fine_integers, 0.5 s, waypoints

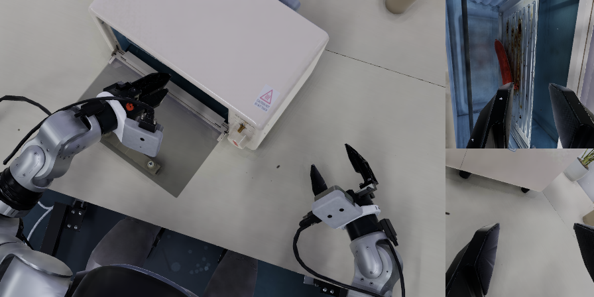R 306 -164 74, 75 60 -27, 62 -51 60, 62. L 320 122 107, 77 -47 -44, -45 10 -89, 31. Camera 127 -47 822, 18 7 -98, 35 -94 0
30566,-16437,7359,-19556,-15542,-18999,6182,32033,12184,10657,-12942,19469,-13266,3101

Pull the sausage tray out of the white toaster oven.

27593,-11720,7927,-15305,-20321,-20792,4729,35458,11745,8511,-13154,19524,-12756,2206
